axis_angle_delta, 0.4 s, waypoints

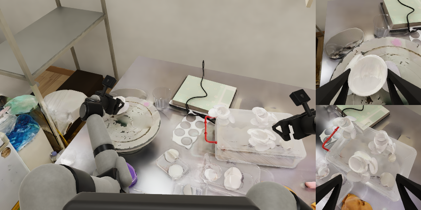R 487 -401 254, 64 29 -71, 42 -91 1, 90. L 665 220 178, 69 -40 -61, -51 -86 -1, 59. Camera -92 -7 906, 71 5 -70, 4 -100 -3

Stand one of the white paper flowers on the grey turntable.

right position: 0.1 0.0 0.2; rotation: -0.39 -0.81 0.44 0.2; gripper: 9.0
left position: 0.0 0.1 -0.4; rotation: 0.00 0.27 0.96 0.6; gripper: 8.1
